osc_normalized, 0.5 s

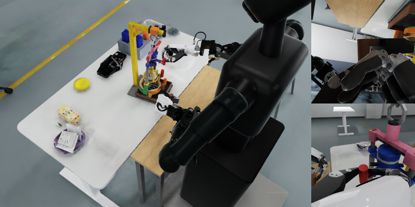R 446 -7 263, 24 95 -20, 97 -24 2, 15, tips -15 126 190, -16 169 200, -26 128 150, -48 134 143, -69 139 137. L 317 87 164, 19 -95 -24, 95 24 -20, 19, tips 57 136 190, 60 178 201, 60 135 146, 80 139 136, 101 145 128. Camera -145 775 1143, 40 -48 -78, -77 -64 0

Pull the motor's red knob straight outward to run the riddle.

[-0.033, -0.011, -0.039, 0.000, 0.000, 0.000, 1.00, 0.000, 0.000, 0.000, 0.000, 0.000, 0.000, 0.000, 0.000, 0.000, 0.000, 0.000, 0.000, 0.000, 0.000, 0.000, 0.000, 0.000, 0.000, 0.000, 0.000, 0.000, 1.00, 0.000, 0.000, 0.000, 0.000, 0.000, 0.000, 0.000, 0.000, 0.000, 0.000, 0.000, 0.000, 0.000, 0.000, 0.000]
